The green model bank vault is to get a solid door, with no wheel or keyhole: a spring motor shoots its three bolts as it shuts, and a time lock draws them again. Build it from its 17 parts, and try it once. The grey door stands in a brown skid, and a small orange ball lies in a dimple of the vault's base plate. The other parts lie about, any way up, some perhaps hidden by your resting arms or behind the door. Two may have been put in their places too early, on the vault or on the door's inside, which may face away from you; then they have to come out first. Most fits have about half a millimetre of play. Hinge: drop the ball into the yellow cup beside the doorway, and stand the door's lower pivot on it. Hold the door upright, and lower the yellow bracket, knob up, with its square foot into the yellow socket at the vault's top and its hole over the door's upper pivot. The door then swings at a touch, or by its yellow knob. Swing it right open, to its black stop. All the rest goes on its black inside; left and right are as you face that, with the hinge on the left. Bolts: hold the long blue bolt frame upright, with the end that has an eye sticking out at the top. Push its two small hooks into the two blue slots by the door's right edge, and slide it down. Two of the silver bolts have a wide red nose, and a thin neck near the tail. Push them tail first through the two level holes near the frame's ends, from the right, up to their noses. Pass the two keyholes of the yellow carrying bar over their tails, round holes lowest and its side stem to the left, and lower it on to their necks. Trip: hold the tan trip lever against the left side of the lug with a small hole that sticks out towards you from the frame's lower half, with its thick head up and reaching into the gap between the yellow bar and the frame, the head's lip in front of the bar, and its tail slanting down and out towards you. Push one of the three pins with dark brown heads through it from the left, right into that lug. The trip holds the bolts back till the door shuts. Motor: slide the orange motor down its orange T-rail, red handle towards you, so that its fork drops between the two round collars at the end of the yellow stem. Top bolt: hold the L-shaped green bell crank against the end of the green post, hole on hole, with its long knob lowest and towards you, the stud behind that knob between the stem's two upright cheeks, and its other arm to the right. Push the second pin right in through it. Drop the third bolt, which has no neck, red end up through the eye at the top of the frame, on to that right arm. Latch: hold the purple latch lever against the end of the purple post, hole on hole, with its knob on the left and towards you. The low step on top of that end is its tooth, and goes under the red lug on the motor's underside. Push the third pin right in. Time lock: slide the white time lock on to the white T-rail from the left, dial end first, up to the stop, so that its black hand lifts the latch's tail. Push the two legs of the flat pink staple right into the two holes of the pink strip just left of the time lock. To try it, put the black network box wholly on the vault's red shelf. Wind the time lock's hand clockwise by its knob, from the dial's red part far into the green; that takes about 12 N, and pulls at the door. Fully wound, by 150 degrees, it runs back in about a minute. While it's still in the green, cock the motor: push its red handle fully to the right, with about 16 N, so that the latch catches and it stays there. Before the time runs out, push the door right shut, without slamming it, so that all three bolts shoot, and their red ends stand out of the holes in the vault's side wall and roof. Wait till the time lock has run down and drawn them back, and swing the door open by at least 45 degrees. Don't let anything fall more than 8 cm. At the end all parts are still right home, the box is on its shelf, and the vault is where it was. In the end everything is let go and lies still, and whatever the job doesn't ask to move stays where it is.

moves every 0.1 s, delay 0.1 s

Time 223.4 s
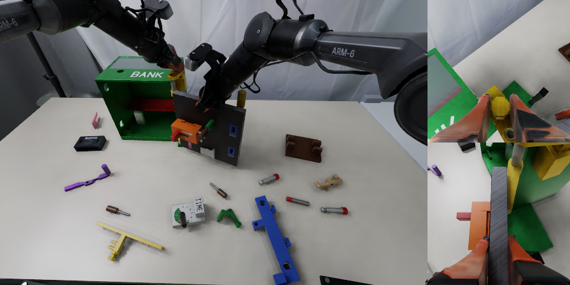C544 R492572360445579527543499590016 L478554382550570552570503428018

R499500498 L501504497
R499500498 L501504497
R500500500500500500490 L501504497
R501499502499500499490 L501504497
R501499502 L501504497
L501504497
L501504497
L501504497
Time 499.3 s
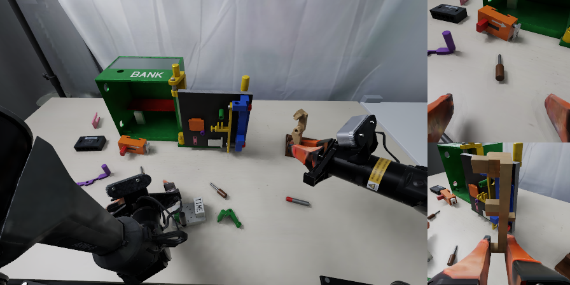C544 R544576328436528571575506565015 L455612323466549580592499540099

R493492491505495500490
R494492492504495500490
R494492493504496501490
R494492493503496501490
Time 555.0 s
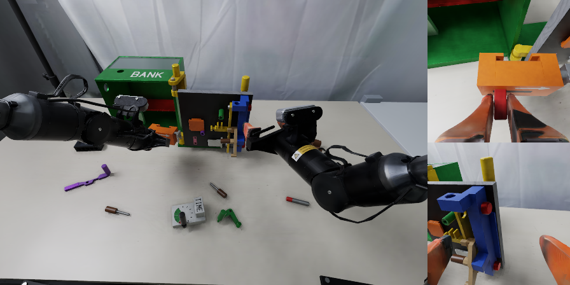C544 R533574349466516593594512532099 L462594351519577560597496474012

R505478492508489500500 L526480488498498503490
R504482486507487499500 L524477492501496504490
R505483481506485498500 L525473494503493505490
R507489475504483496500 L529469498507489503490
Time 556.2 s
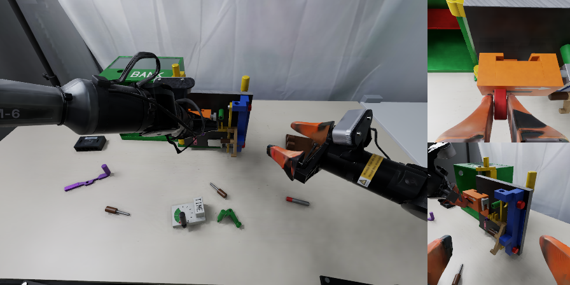C544 R538570329432517571572501569099 L485581350506571570600499493012

R505506492497498498500 L497498506
R505505494497499499500 L496498506
R505505495498499499500 L495498507
R504505495498499499500 L495497507
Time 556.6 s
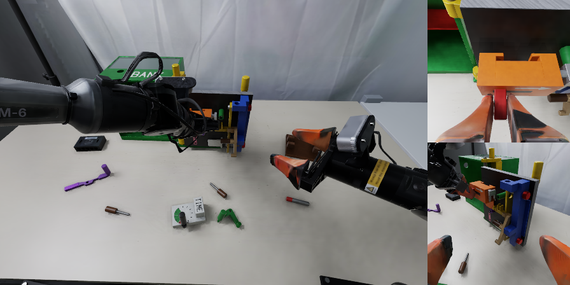C544 R539572325430522568570502571099 L485581351505571570600499493012

R504505495498499499500 L495497507
R504503497 L495497505
R503501499 L495498504
R503500501 L495498503
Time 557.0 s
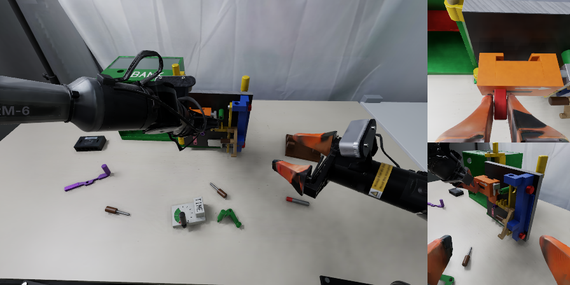C544 R539573324429524566569502573099 L485581352505571570600499494012

R503499502 L495498503
R503499502 L495498503
R503499502 L495498503
R503499502 L495498503
R503499502 L496499503
R503500502 L497499502
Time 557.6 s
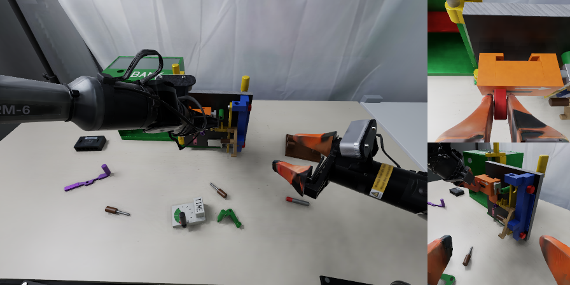C544 R540573324429524566568502573099 L484580353504571571600500494012

R503500502 L498500501
R502500502
R502500502
R502500502
R502500502 L500500504
R502500502 L500501506
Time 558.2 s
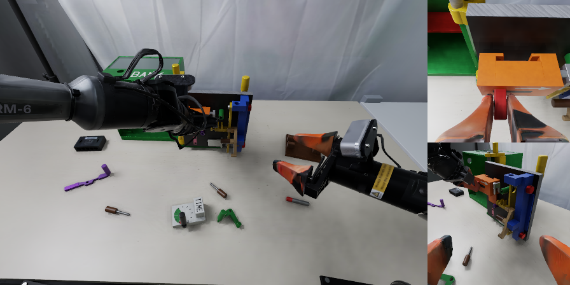C544 R540573324429524566569502573099 L484580353504571570600500495012

R502500502 L500501508
R502500502 L500502508
R502500502 L500501506
R501500502 L500500503
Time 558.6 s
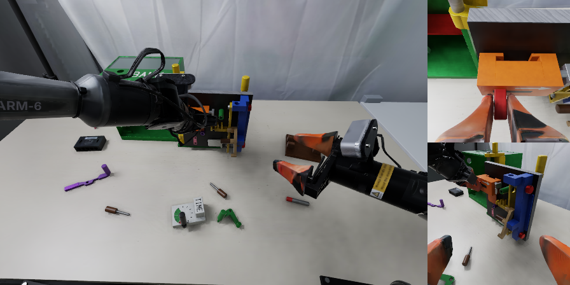C544 R540573324429524567569502572099 L483581355502571570600502495012

hold
hold
hold
hold
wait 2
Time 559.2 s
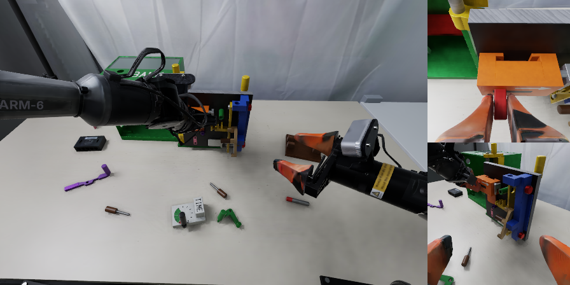C544 R540573324430523567569502572099 L483581356502571570600502495012

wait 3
L504502500
L506504499
L506504499
L506504499
L504502500
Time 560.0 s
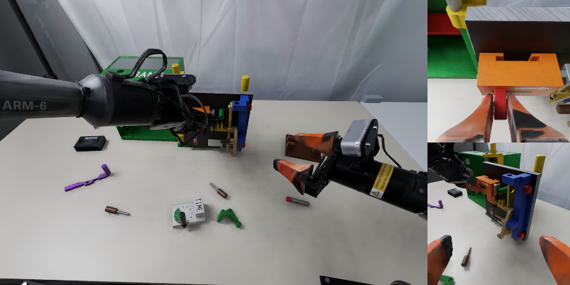C544 R540573324430524567569503572099 L484582356502571570600501495012

L504501500
L503501499
L503501499
L503501500
L503501500
L503501499
L503501500
L503501500
L503501499
L503501499
L503501499
L501502501501500499490
L499503503502500498490
L499504503
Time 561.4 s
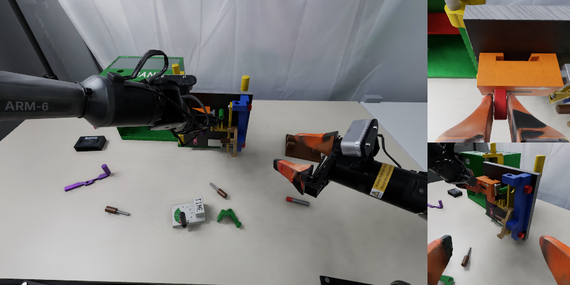C544 R540573324430524567569503572099 L484582356502571571600501495012

L499504503
L499505503
L499505503
L499506503
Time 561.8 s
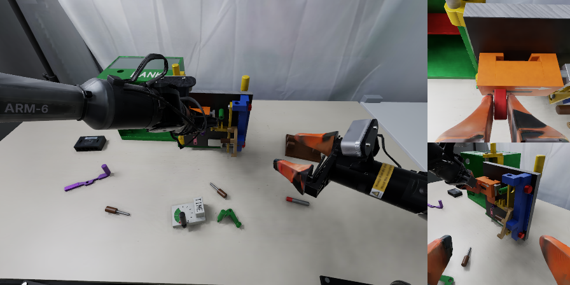C544 R540573324430524567569503572099 L484582356503570571600500495012

L498506503
L498506503
L498506503
L498505503
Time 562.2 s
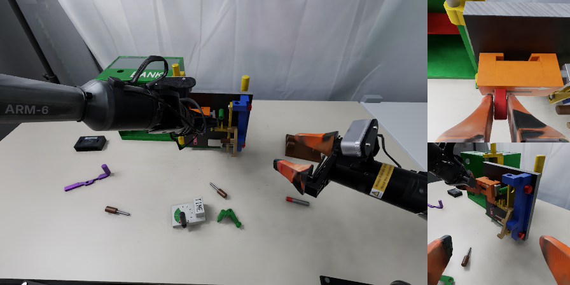C544 R540573324430524567569503572099 L484583356503570572600500495012

L498505503
L498505502
L498505503
L498505503
L498505503
L498505502
L498505503
L498505503
L498505503
L498505503
L498505503
L498505503
L498504502
L499503500
L498503502
L497503503
L499503503
L501503502
L502503502
L504503502500501500490
L504503501
L504503500
L503502500
L503502499
L500503499
L498503500
L497503500500500500490
L496503501
L495503501
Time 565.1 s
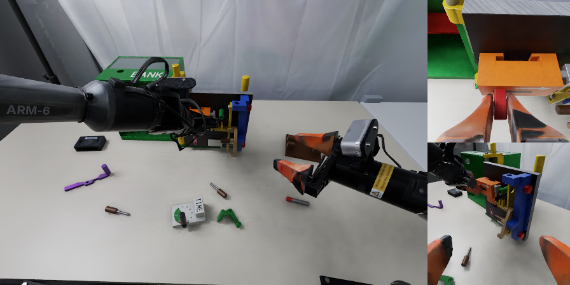C544 R540573324430524567569503572099 L484583356504570572600500495012

L495503502
L496502503
L496502503
L499503502
L501504500
L501504500
L500504501
L500504501
L500504501
L500504500
L500504501
L500504501
L500504500
L500504501
L500504501
L500504500
L500504501
L500504501
L500504500
L500504501
L497503502
L493502503500499501490
L493502504
L494502505
L497502504
L499501504500500500490
L501501504
L503501503
L504501502500501500490
L504502501
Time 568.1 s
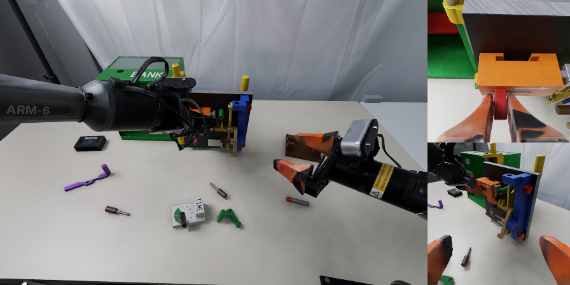C544 R540573324430524567569503572099 L484583356503570572600500495012

L503502500
L502502499
L499503499500500500490
L496503500
L494503500500499500490
L493503501
L492503502
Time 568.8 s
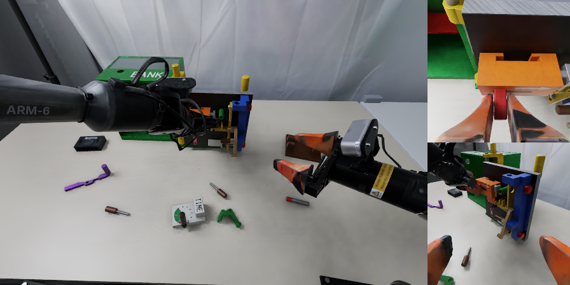C544 R540573324430524567569503572099 L484583356504570572600500495012

L491503503500498501490
L492502504
L493502505
L496503503500499501490
L498504502
L499504501500500501490
L499504502
L498504502
L499504502
L499504502
L499504502
L498504502
L498504502
L499504502
L499504502
L498504502
L498504502
L498504502
L499504502
L498504502
L498504502
L500498502
L501491502
L501492502
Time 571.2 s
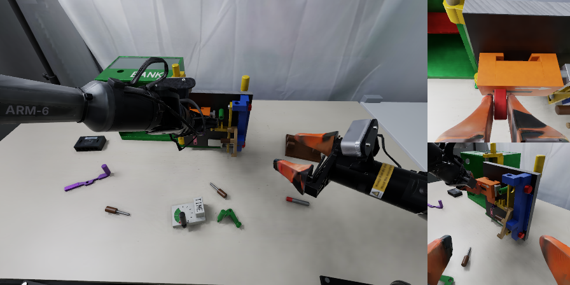C544 R540573324430524567569503572099 L484583356504570571600500495012

L501493502
L501494502
L500494502
L501494502
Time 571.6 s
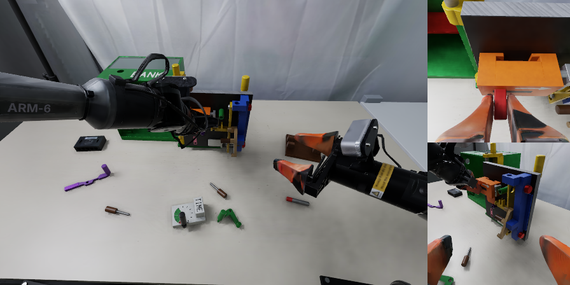C544 R540573324430524567569503572099 L484583356503571571600501495012

L501494502
L501494502
L501494502
L501494502
L501494502
L501494502
L500494502
L500495502
L501495502
L501495502
L500495502
L501495502
L500495502
L501495501
L501496502501500500490
L501497502501500502490
L500500501501500504490
L500502501501500504490
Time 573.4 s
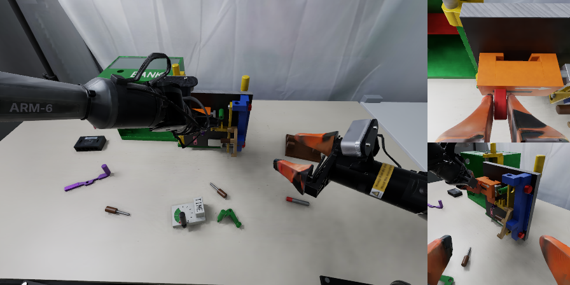C544 R540573324430524567569503572099 L484582356501571571600502496012

L497504502500499504490
L493505502500498503490
L491506502499498503490
L490506502499497503490
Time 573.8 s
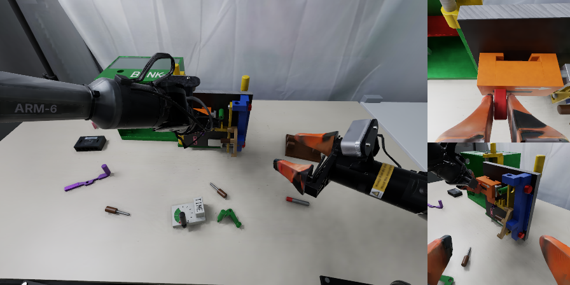C544 R540573324430524567569503572099 L485582356500570571600505496012

L489507502499497502490
L489508502499497502490
L490509502499497500490
L489510502499497500490
L490511502499498499490
L492512502499498498490
L493512502498498497490
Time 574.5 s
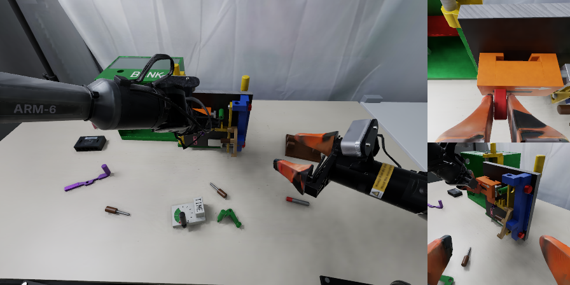C544 R540573324430524567569503572099 L484582356501570571600504496012

L494512501498499497490
L497512501
L499512500498500498490
L496512501498499500490
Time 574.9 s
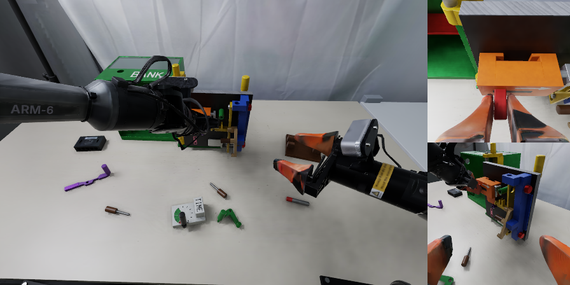C544 R540573324430524567569503572099 L484583356502570571600502495012

L493513501
L490514501498498501490
L493514501
L496513500498499500490
L496512500
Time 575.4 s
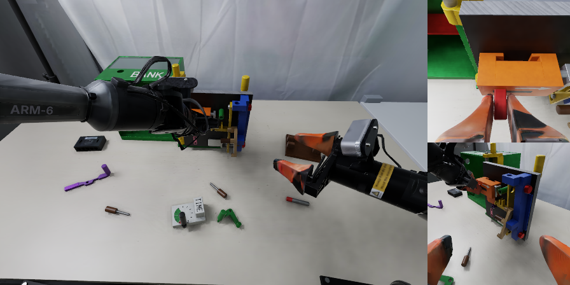C544 R540573324430524567569503572099 L484583356502570572600502495012

L496511501
L496512501
L496512501
L496512501
L496512501
L496512501
L496512501
L496512501
L496512501
L496512501
L496512501
L496511501
L496512501
L496512501
L495506501499499502490
L493500501499498504490
L491501500499497506490
L490503500499497507490
L488503501499497506490
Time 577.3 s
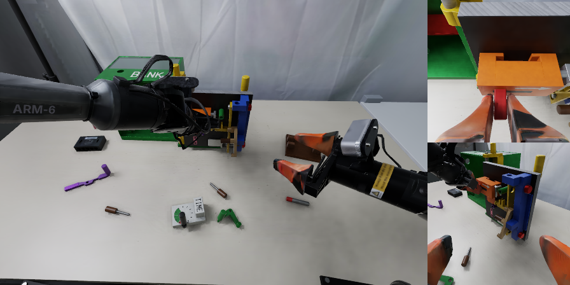C544 R540573324430524567569503572099 L485582356500570571600504495012

L486504501499496505490
L486504502499496504490
L486504502499496504490
L486505502499496503490
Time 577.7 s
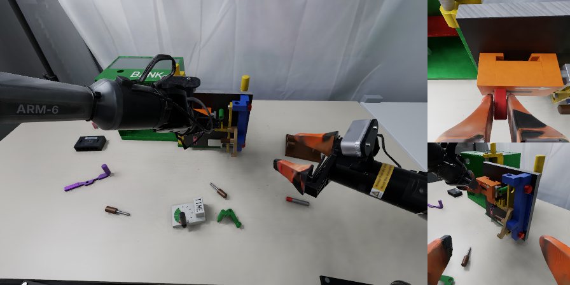C544 R540573324430524567569503572099 L485582356499570571600506495012

L487506502499496502490
L488507502499497501490
L489508502499497499490
L490510502498497498490
L489511501498497497490
L491512501498498497490
L492512501498498497490
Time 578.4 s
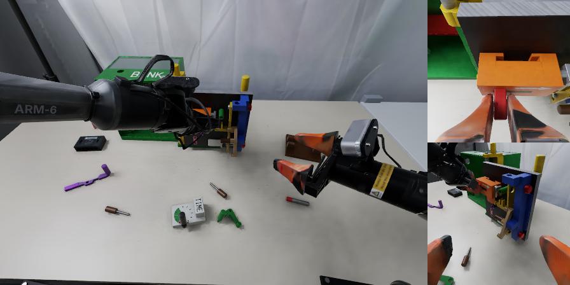C544 R540573324430524567569503572099 L484583356501570571600503495012

L494512501499499499490
L496512500
L496513500
L496513500
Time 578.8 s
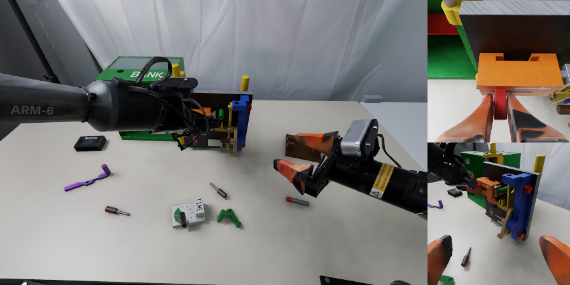C544 R540573324430524567569503572099 L484583356502570572600502495012

L496512500
L496511500
L496511500
L496511500
L496511500
L496512500
L496511500
L496511500
L496511500
L496511500
L496511500
L496511500
L496511500
L496511500
L496511500
L498506501499500499490
L501500501499500498490
L500499501
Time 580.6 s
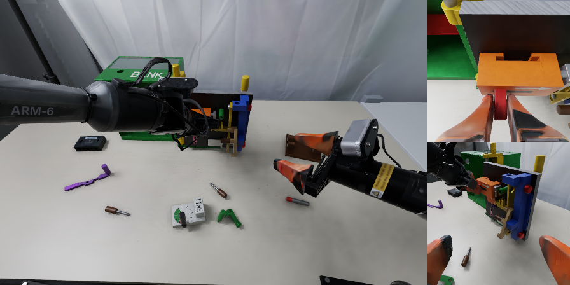C544 R540573324430524567569503572099 L484583356502570572600502495012

L500498501
L499497501
L497496501
L497496501
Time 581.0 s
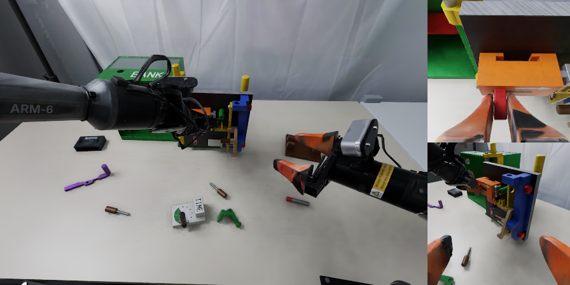C544 R540573324430524567569503572099 L484583356502570571600502495012

L498496501
L497497501
L497497501
L497497501
L497496501
L497496501
L498497501
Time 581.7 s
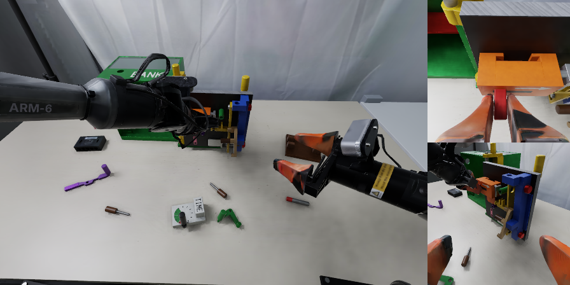C544 R540573324430524567569503572099 L484583356503571571600501495012

L498497501
L497497501
L497497501
L497497501
L497497501
L498497501
L497497501
L498498501
